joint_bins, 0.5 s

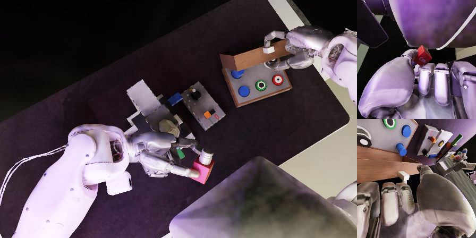R joints -26 -59 127 115 -94 32 -9, 392 -370 198, 23 46 -86, -88 48 2, 50, tips -61 -64 200, -56 -121 199, -28 -76 100, -9 -79 93, 10 -87 83. L joints 91 -48 0 107 2 48 -29, 241 -5 349, -92 -38 0, 24 -57 -78, 34, tips -51 75 197, -50 119 198, -23 75 103, -3 77 97, 16 85 87. Camera 247 38 952, 17 -11 -98, -54 -84 0

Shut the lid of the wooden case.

112 148 140 142 111 123 139 142 128 128 128 128 128 128 128 128 128 128 128 128 128 128 128 128 128 128 128 128 128 128 52 128 128 128 128 128 128 128 128 128 128 128 128 128 128 128
